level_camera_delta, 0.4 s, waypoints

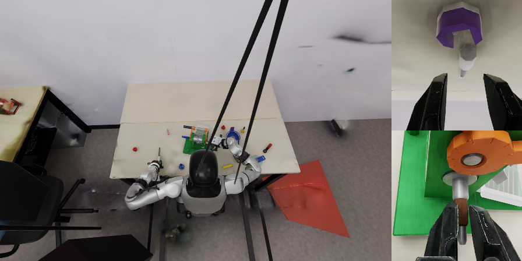R 80 1021 480, -68 67 30, 18 -25 95, 10. L -258 1077 379, -2 76 65, -100 0 -4, 31. Camera 1119, -1 87 49, 100 1 0

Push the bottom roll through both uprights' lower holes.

R489502504501501498490 L500500500500500500499
